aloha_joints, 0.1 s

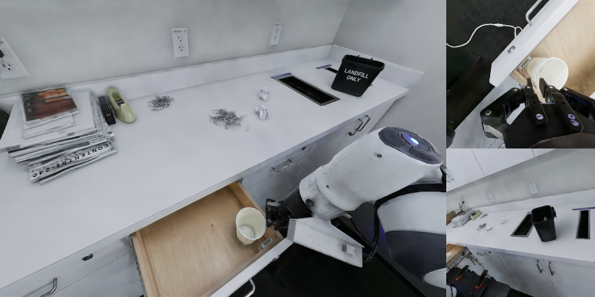R joints 91 32 -18 -137 34 180 89, 483 -237 -24, 18 -20 -96, 65 -71 27, 20. Camera 731 -171 448, -44 -56 -70, -82 57 6
[1.591, 0.550, -0.316, -2.387, 0.595, 3.145, 1.551, 0.23]

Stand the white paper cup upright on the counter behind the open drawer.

[1.562, 0.617, -0.288, -2.338, 0.621, 3.167, 1.574, 0.23]
